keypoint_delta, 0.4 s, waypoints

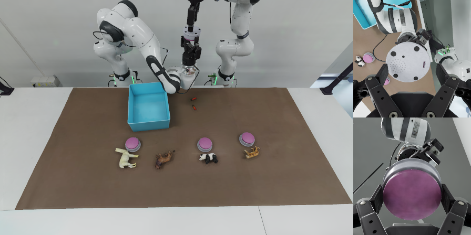R 80 411 788, 1 -100 -1, -54 -1 84, 79. L 80 382 794, 0 100 8, 25 -7 97, 88. Camera 891, 2 81 58, 100 -2 0

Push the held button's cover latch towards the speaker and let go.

R502497504479500535521501468 L498500494504501498504500498
